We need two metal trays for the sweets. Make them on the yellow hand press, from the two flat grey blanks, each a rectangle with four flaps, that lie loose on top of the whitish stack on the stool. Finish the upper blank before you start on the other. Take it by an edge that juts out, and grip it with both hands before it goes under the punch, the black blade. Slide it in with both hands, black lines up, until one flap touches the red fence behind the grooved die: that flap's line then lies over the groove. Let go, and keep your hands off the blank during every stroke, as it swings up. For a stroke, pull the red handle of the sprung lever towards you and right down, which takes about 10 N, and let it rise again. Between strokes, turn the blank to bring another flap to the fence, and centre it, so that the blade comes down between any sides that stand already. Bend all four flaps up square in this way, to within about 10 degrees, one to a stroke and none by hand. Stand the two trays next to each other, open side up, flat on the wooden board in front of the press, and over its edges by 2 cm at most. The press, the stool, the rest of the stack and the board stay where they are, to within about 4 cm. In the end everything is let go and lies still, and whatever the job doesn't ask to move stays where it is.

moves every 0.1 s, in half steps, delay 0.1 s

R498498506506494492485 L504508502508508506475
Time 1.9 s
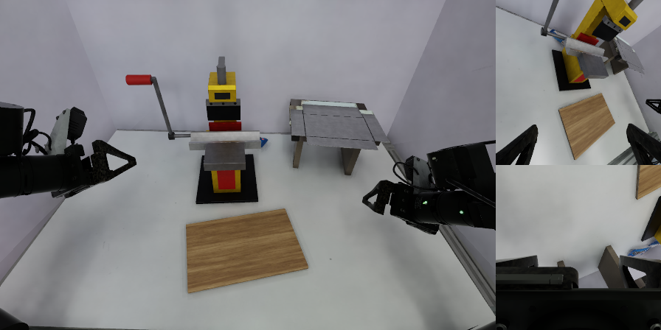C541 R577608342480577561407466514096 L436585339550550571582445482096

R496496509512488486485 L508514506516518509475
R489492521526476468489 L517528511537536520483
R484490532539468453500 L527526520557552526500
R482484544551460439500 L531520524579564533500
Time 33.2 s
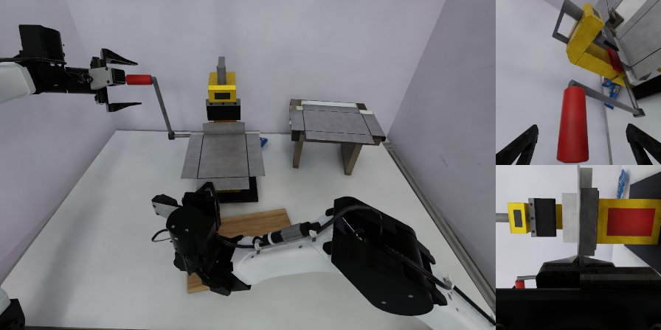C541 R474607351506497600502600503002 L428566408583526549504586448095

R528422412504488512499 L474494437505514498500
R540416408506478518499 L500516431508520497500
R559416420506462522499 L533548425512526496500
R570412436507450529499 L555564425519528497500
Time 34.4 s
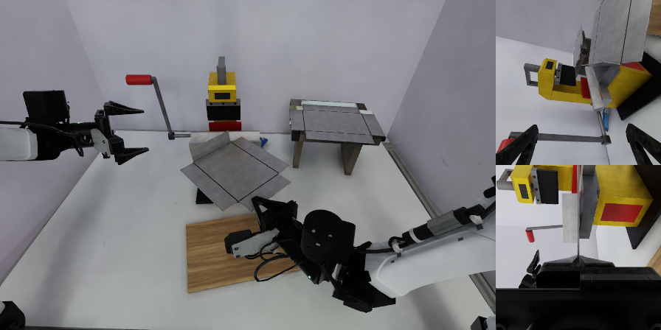C541 R503604336441503580507600501002 L438585380593514534496596472095

R522438524514402523499 L558556418534526497500
R515442526515398521499 L554556421531524498500
R508450534512398518499 L544546436523520497500
R495458548514398514499 L534544449516516498500
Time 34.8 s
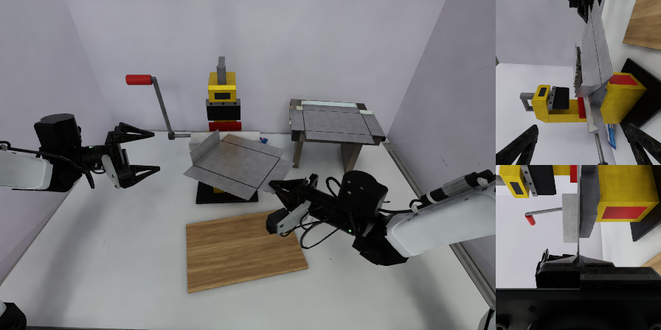C541 R513604349417503555503600499002 L447592369596508525494599489095

R490470539511406511499 L534538471505510498500
R493482527506418507499 L537532483499506497500
R494492498502438505499 L561530495494506500500
R494498484498454504499 L578530504489502500500
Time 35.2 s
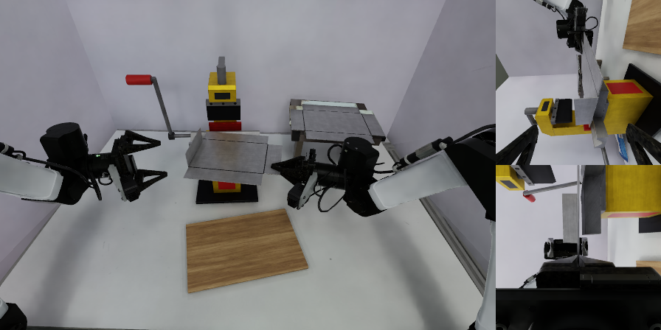C541 R515605362403499523499600499002 L452593365598505520495600499095

R493492475501470503499 L579528513489498500500
R495488481503480503499 L573518524489496500500
R495488485503488503499 L548514524491492501500
R497488492503492503499 L531512524491492501500
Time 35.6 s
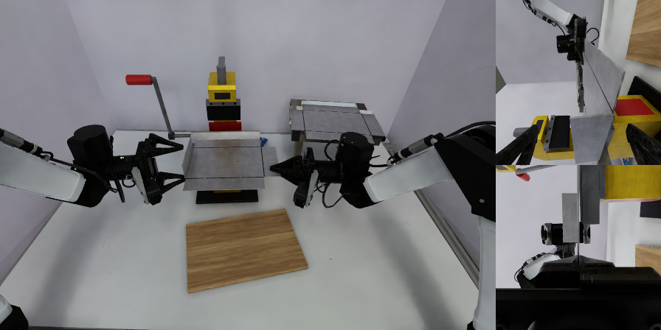C541 R515605360400499509499600498002 L465594364599505516495600498095

R498488495503494503499 L515518515490492502500
R497488497503496503499 L509522510488494502500
R497488497 L505526509488496502500
R498488499 L504526506488496502500
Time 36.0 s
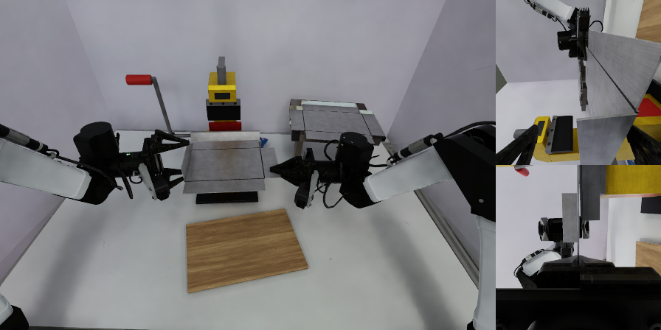C541 R515605359400499507499600498002 L467593366598504518496600499095

R499488502 L505526504488498502500
R499490502 L505524504488498502500
R498490504 L506522502490498502500
R500492504 L504516502493498501500
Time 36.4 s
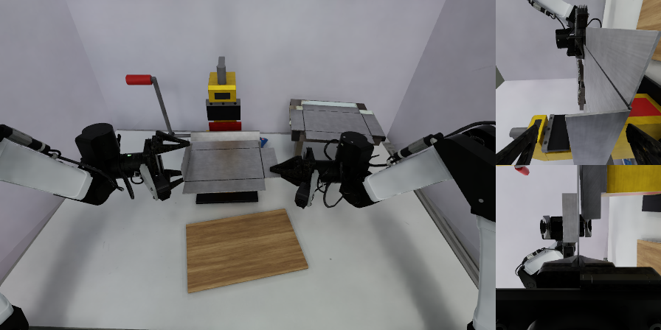C541 R515605359400499506499600497002 L467594367598505519496600498095

R500494504 L502508501
L500506500
L499504497
L499504497
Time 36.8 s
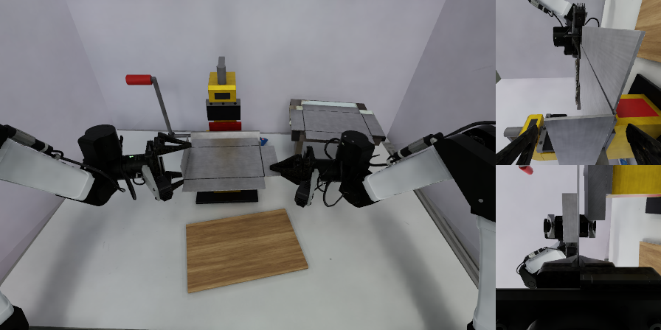C541 R515604359400497506497600499002 L468596367598506520495600495095

hold
hold
L499500497500502500460
L499498497500502500460
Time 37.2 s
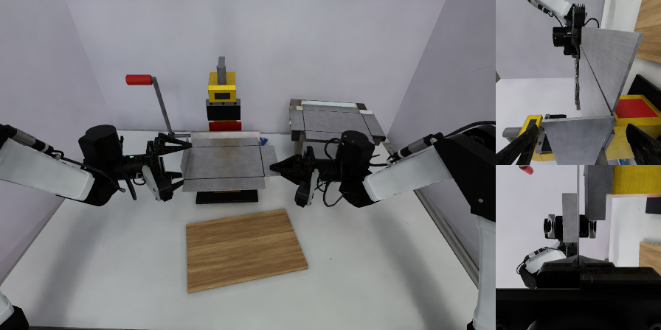C541 R515604359400497506497600499002 L468596367598506520495600495088

L499498497500502500460
L500498500500500500481
L500496500500500500487
R500496500
